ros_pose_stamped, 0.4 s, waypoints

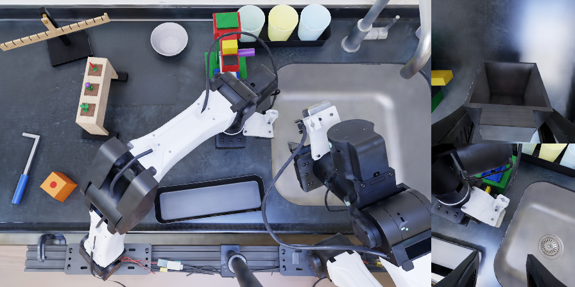R 217 -159 258, 57 24 -79, 38 -92 0, 43. L 285 -32 72, 1 0 -100, -100 -3 -1, 53. Camera 60 0 885, 24 0 -97, 1 -100 0
right_pose: {position: {x: 0.2174, y: -0.1587, z: 0.2582}, orientation: {x: -0.928, y: -0.183, z: -0.317, w: 0.065}}
right_gripper: {position: 0.0428}
left_pose: {position: {x: 0.2846, y: -0.0316, z: 0.0720}, orientation: {x: -0.718, y: 0.696, z: -0.003, w: 0.002}}
left_gripper: {position: 0.0529}

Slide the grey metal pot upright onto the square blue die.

right_pose: {position: {x: 0.2172, y: -0.1589, z: 0.2580}, orientation: {x: -0.929, y: -0.185, z: -0.315, w: 0.065}}
right_gripper: {position: 0.0436}
left_pose: {position: {x: 0.2852, y: -0.0312, z: 0.0822}, orientation: {x: -0.690, y: 0.695, z: -0.151, w: -0.133}}
left_gripper: {position: 0.0119}
